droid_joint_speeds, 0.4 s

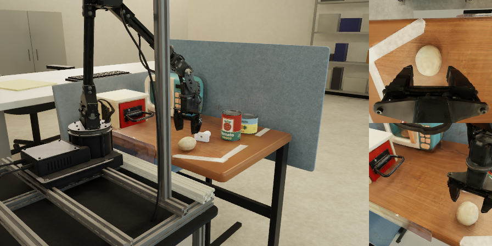R joints -22 5 37 1 44 -24, 235 -100 58, -1 -1 -100, 0 100 -1, 48. Camera -376 -651 321, 71 65 -29, 68 -74 0

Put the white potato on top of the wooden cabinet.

[0.01, -0.01, 0.02, 0.00, 0.00, 0.01, 0.00]
